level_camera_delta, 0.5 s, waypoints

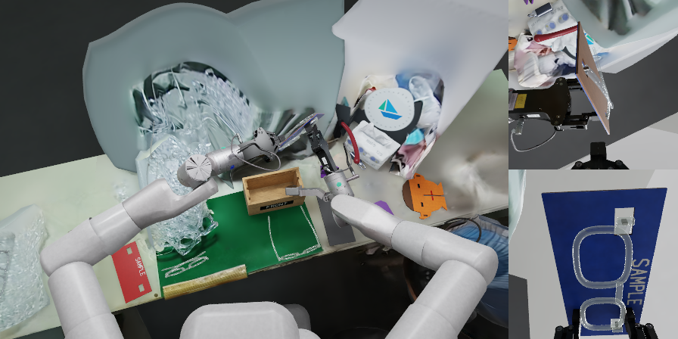R 155 849 541, -41 -34 85, -41 -76 -50, 46. L 63 808 485, 80 31 51, -40 -36 84, 0. Camera 1133, -1 90 44, 100 1 0

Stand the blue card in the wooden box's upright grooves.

R498501501499500501455 L505502504499499496514
